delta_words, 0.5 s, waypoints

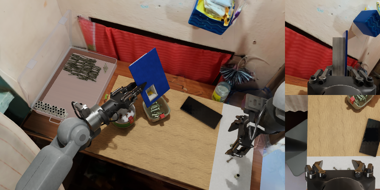R 270 713 248, -16 99 5, 29 1 96, 79. L -4 701 460, 72 0 69, 60 -50 -63, 34. Camera 896, 0 86 51, 100 0 0

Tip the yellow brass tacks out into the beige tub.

R right 0 open 1 L up 1 away 6 tipaway 1 tipleft 1 close 34
